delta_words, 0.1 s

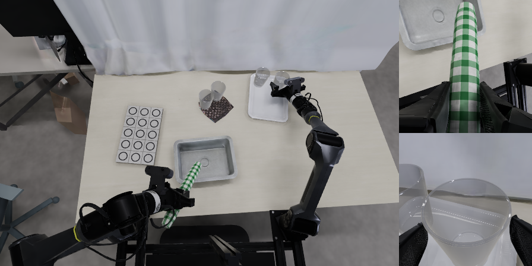R 414 923 627, -23 41 89, 97 0 24, 84. L -44 696 75, 49 84 24, 87 -45 -18, 32. Camera 981, 2 93 36, 100 -2 0

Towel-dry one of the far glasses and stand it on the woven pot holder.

R left 2 down 6 away 8 tipnear 1 tipright 1 close 40 L right 0 close 32
